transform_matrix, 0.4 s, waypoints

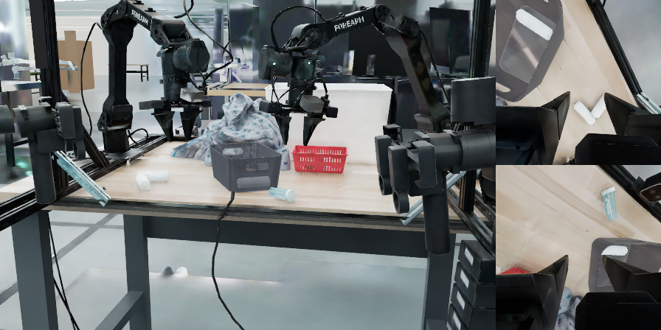R -191 -84 116, -5 8 -100, -50 86 10, 49. L -236 189 125, -12 -9 -99, -83 56 5, 48. Camera -1329 -149 316, 96 15 -22, 16 -99 0
right matrix: -0.862 -0.504 -0.053 -0.191 -0.507 0.858 0.083 -0.084 0.004 0.098 -0.995 0.116; gripper: 0.049
left matrix: -0.546 -0.829 -0.121 -0.236 -0.826 0.557 -0.086 0.189 0.138 0.053 -0.989 0.125; gripper: 0.048

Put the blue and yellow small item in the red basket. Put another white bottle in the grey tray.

right matrix: -0.650 -0.752 -0.105 -0.293 -0.760 0.642 0.104 -0.066 -0.011 0.147 -0.989 0.081; gripper: 0.051
left matrix: -0.888 -0.460 -0.002 -0.251 -0.460 0.888 0.002 0.279 0.001 0.003 -1.000 0.075
